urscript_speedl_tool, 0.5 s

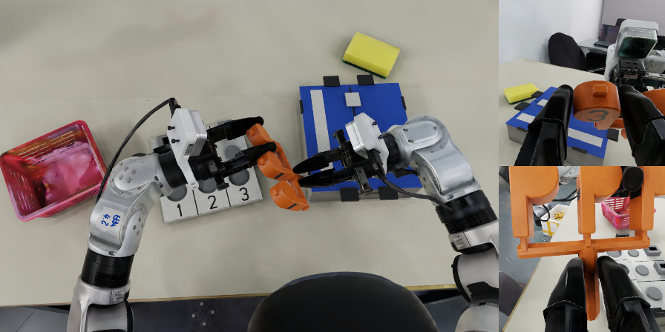R 74 507 213, -96 15 -24, -24 2 97, 14. L 13 457 252, 93 -10 36, 36 -8 -93, 30. Camera 682, 0 91 41, 100 0 0

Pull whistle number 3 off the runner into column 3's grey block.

speedl(in_tool([-0.003, -0.001, 0.001, 0.00, -0.01, 0.02]), a=5) # right
rq_move(255) # right
speedl(in_tool([0.039, 0.001, -0.022, 0.00, 0.01, 0.00]), a=5) # left
rq_move(255) # left
